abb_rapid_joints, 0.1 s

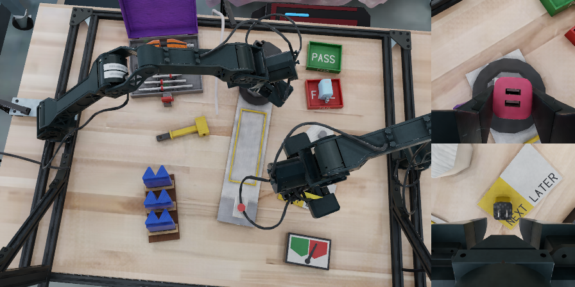R joints 18 98 71 -63 0 -6, -94 -175 89, 0 0 -100, -91 -42 0, 42. L joints 12 138 120 -52 -20 -41, 173 -62 71, 41 -24 -88, -54 -84 -1, 32. Camera -258 27 964, 26 2 -97, 8 -100 0
T_ROB_R: MoveAbsJ [18.2,97.7,70.8,-63.2,0.3,-6.3], vmax, fine, tool0;
T_ROB_R: g_MoveTo 42.4;
T_ROB_L: MoveAbsJ [12.3,137.6,119.9,-52.2,-20.4,-41.4], vmax, fine, tool0;
T_ROB_L: g_MoveTo 31.9;

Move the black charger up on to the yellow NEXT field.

T_ROB_R: g_MoveTo 41.7;
T_ROB_L: MoveAbsJ [12.3,137.6,119.2,-51.5,-20.4,-41.3], vmax, fine, tool0;
T_ROB_L: g_MoveTo 20.5;
